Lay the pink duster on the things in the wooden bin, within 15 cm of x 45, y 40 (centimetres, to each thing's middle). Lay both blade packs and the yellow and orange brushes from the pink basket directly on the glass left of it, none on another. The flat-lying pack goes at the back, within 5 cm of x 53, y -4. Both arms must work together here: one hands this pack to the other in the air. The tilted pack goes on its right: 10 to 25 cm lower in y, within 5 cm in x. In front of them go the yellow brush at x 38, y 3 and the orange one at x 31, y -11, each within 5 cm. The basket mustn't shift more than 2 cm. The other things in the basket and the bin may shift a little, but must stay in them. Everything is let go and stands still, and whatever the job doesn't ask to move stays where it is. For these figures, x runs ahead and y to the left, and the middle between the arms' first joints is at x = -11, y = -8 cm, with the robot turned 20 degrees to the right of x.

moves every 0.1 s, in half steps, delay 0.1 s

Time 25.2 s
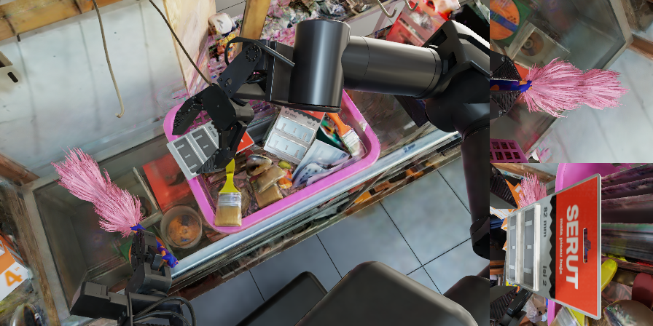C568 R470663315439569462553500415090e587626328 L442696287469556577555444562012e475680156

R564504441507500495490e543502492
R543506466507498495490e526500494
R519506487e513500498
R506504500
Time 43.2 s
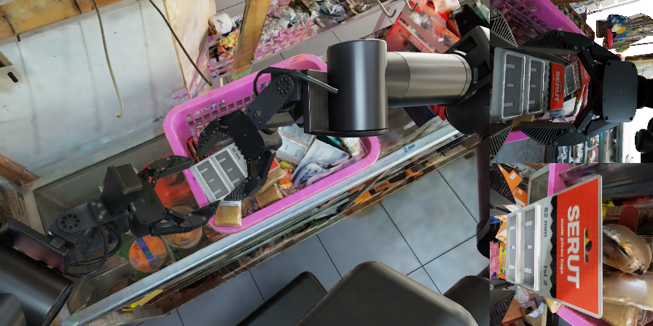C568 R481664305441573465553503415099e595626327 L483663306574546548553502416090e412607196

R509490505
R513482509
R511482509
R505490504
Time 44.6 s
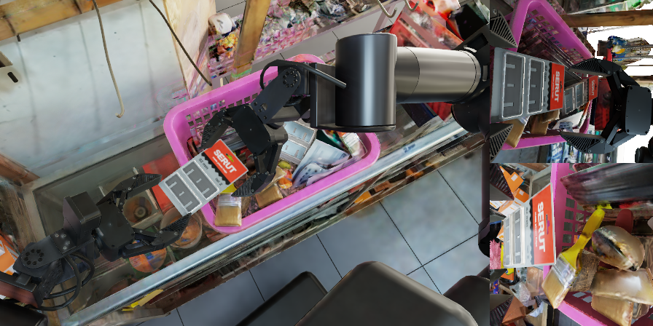C568 R483661306441573465553503415103e597624326 L467665300569543559565500424090e412611181

L435530486502462486490
L436530485502464486490
L438532483500462487490
L436534485501462490490
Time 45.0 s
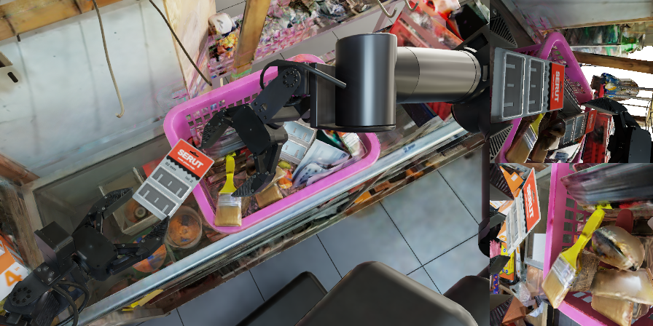C568 R483661306441573465553503415103e597624326 L454670298555536576582495443090e414615170

L442534484502462491490
L442536484502462494490
L446540483501462498490
L445542484500462500490
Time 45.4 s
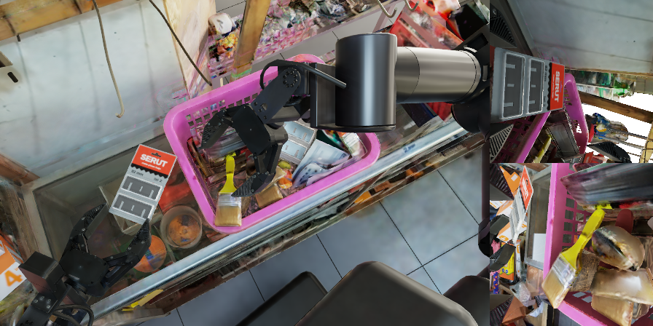C568 R483661306441573465553503415103e597624326 L441676296533532589594492468090e417618162

L446544483497464500490
L445546484496464502490
L469528490497478500490
L471530491494480500490
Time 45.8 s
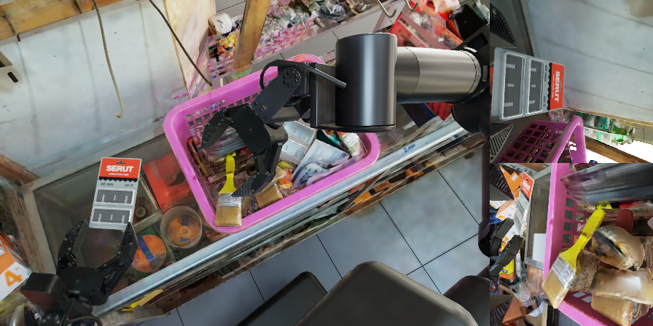C568 R483661306441573465553503415103e597624326 L429685293509534594600493493090e418620159

L453534491495472503490
L467528493496480502490
L468532494493480502490
L451538492492472503490
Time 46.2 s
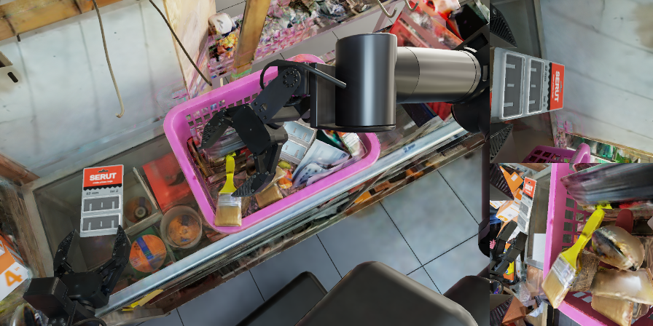C568 R483661306441573465553503415103e597624326 L421690291493537593599495510090e418621160

L466532494493480502490
L467536493492480501490
L456538493492476503490
L464536496493480502490
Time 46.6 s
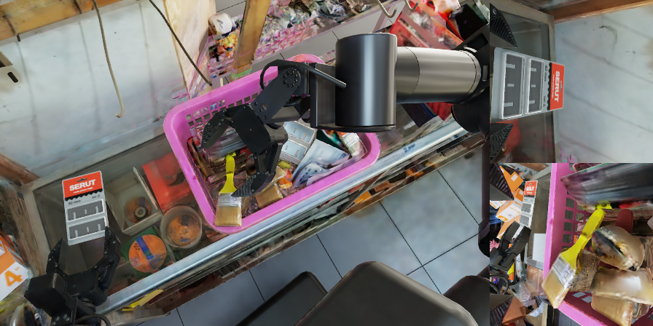C568 R483661306441573465553503415103e597624326 L411697289476542588596497528090e417622164

L483538498494488500490
L493540499497494500490
L497540500497496500490
L496534499
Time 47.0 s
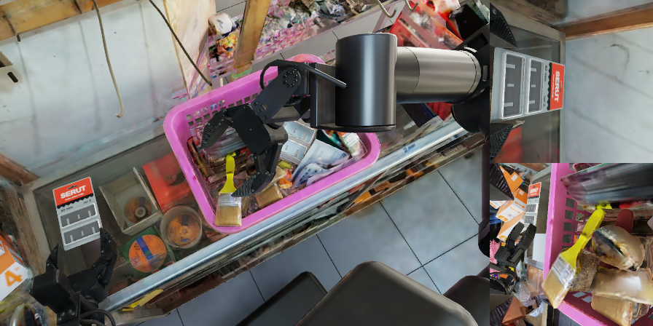C568 R483661306441573465553503415103e597624326 L406704288468544584593499536090e415624169

L499526502499498502490
L497520500
L502518501
L499516502500498500490
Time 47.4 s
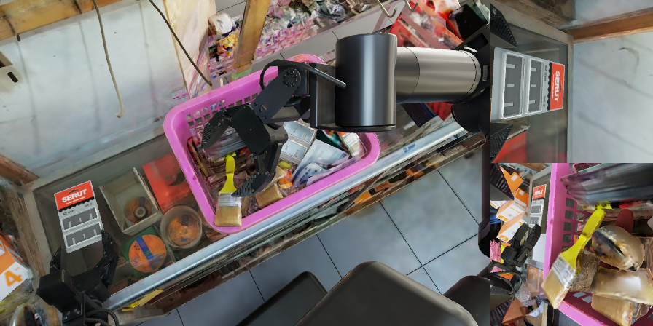C568 R483661306441573465553503415103e597624326 L405708288466544583592500538090e414625172

L502516501
L500516500497498500490
L500512500
L500504503
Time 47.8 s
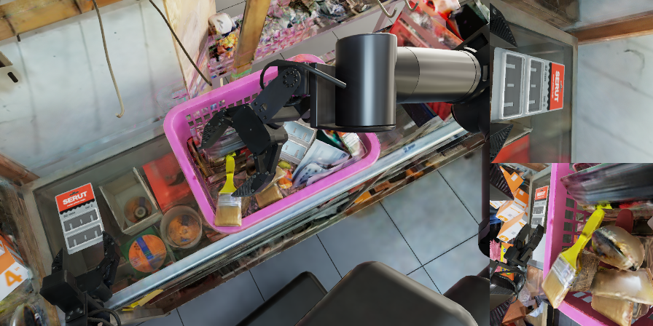C568 R483661306441573465553503415103e597624326 L405711288465545582592500539090e414626174

hold
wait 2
R500500503500502500500e504500498
R506502508500506500500e513496498
R513504519502510501500e526490494
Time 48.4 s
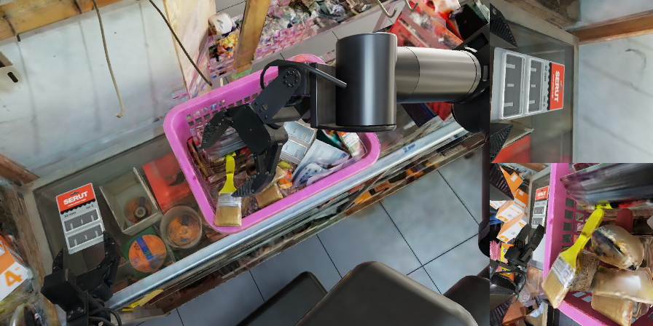C568 R483661306441573465553502415103e597624326 L405712288465545582592500539090e414627175

R522506527503516503500e540486490
R531506535503522503500e551480486
R539506541502526501500e558476481
R546506548503530500500e565472477
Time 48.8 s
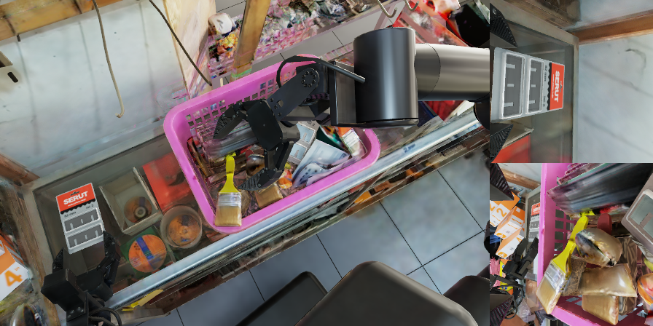C568 R488662312435572475541505409103e606621324 L405712288465545582592500539090e414627175

R555506553504536501500e571470469
R565504556504540501500e576470460
R575506557503544500500e579470452
R582504558501548498500e578470446
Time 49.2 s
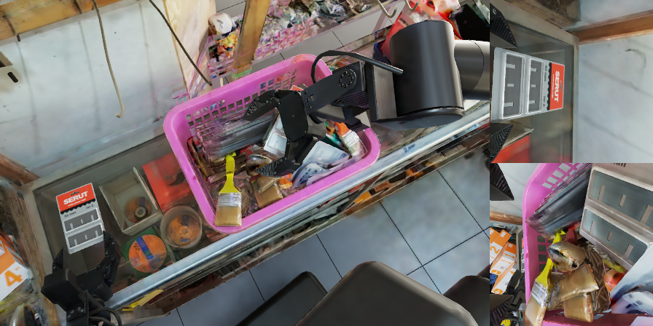C568 R499662322430572494515507401103e620615317 L405712288465545582592500539090e414627175

R591502557501552498500e578470437
R599500554501554498500e576474430
R607502547500556497500e571478424
R611500540498556496500e563480420
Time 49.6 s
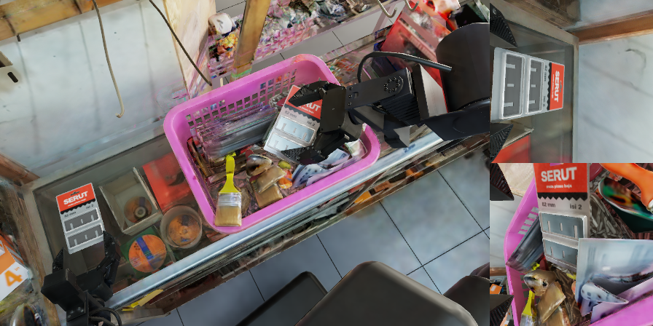C568 R518663333434572521478507403103e635609305 L405712288465545582592500539090e414627175

R613504531497556495500e556482419
R614506521495554493500e549486418
R610508510495550493500e542490420
R604506502495546493500e535492425
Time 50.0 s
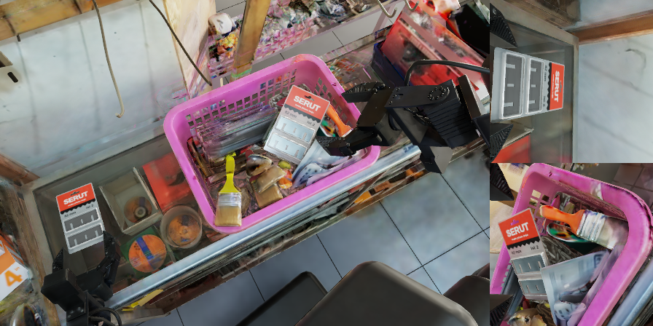C568 R541663339450576542442507419103e646606289 L405712288465545582592500539090e414627175

R593508493492542493500e527496431
R579506491494536495500e521498442
R564506489494528495500e515500452
R548504491495522496500e512500465
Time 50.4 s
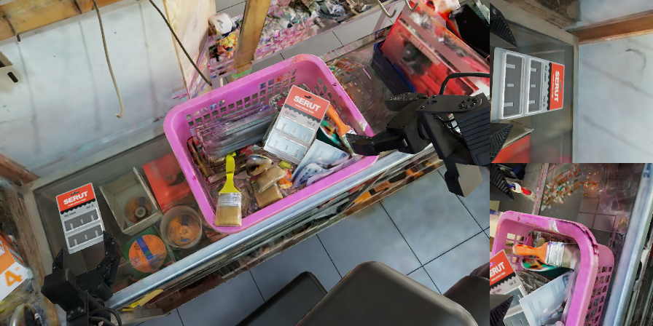C568 R557664338465579550424507435103e651605278 L405712288465545582592500539090e414627175

R528504495497512497500e505500478
R511504496e502500491
R503502497
hold
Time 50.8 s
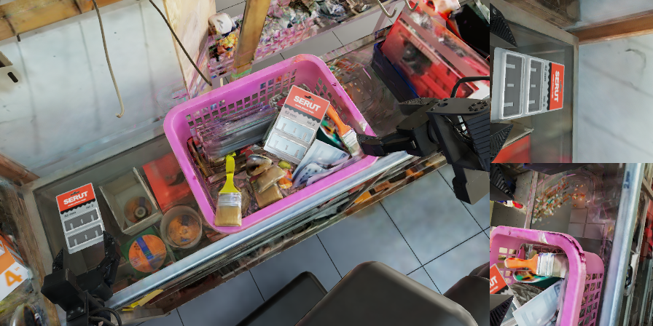C568 R563664337471581552418508443103e652605273 L405712288465545582592500539090e414627175

hold
hold
L500500500500500500514
L500500500500500500514
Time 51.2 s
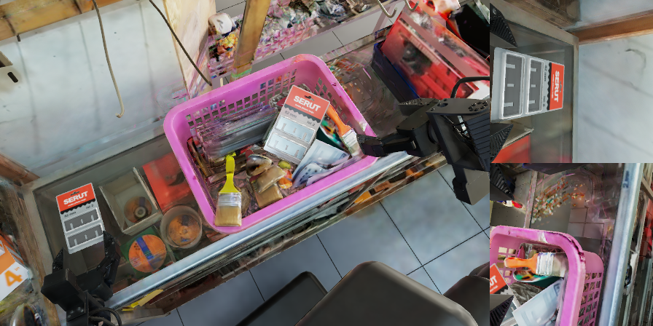C568 R563664337471581551418507443103e652605273 L405712288465545582592500539090e414627175

L500498500500500500512
L501500498500500500506
L507474492
L512450486500502500500
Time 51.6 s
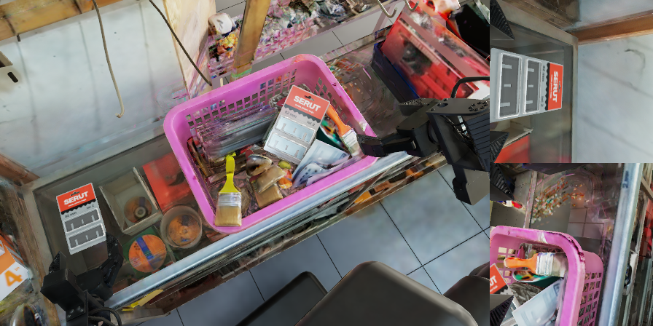C568 R563664337471581551418507443103e652605273 L405711288465545582592500539103e414627175

L533428499500514503500
L555420513500526503500
L569422527502534504500
L568430535502536507500
